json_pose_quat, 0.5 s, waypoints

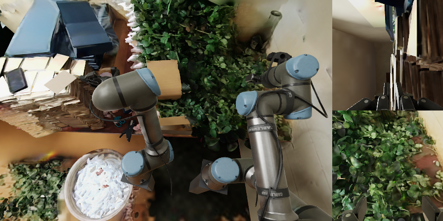R 360 -349 437, 48 -7 -87, -19 -98 -2, 87. L 396 529 360, 10 99 9, -2 9 -100, 14. Camera -169 49 1098, 48 3 -88, 7 -100 0
{"right": {"position": [0.360, -0.349, 0.437], "rotation": [0.014, 0.963, -0.093, 0.252], "gripper": 0.087}, "left": {"position": [0.396, 0.529, 0.360], "rotation": [0.736, -0.675, 0.046, -0.027], "gripper": 0.014}}

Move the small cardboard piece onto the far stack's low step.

{"left": {"position": [0.399, 0.558, 0.361], "rotation": [0.736, -0.675, 0.046, -0.025]}}
